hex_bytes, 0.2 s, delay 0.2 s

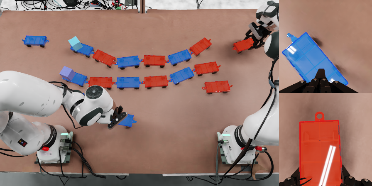R 756 1016 734, -22 97 -6, -31 -1 95, 72. L -147 982 200, 12 99 -11, -77 3 -63, 0. Camera 1041, -1 94 34, 100 1 0

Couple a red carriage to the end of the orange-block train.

7FE7FB7FE800800800A31800800800800800800FEA
